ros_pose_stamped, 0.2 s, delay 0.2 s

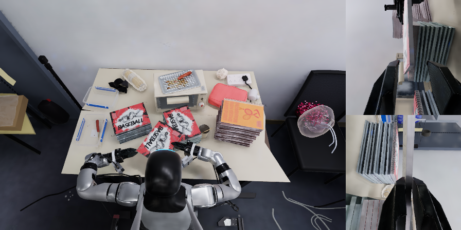R 253 -20 149, 29 95 -5, 3 4 100, 5. L 210 168 140, 27 -96 -1, -2 0 -100, 31. Camera -113 -44 1037, 51 3 -86, 4 -100 -2
right_pose: {position: {x: 0.2530, y: -0.0202, z: 0.1490}, orientation: {x: 0.114, y: 0.714, z: 0.684, w: 0.097}}
right_gripper: {position: 0.0053}
left_pose: {position: {x: 0.2096, y: 0.1676, z: 0.1400}, orientation: {x: -0.103, y: 0.702, z: -0.699, w: 0.092}}
left_gripper: {position: 0.0307}

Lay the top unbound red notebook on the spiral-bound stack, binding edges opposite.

right_pose: {position: {x: 0.2755, y: 0.0240, z: 0.1753}, orientation: {x: 0.205, y: 0.718, z: 0.654, w: 0.126}}
right_gripper: {position: 0.0000}
left_pose: {position: {x: 0.2216, y: 0.2035, z: 0.1305}, orientation: {x: -0.180, y: 0.684, z: -0.684, w: 0.178}}
left_gripper: {position: 0.0320}
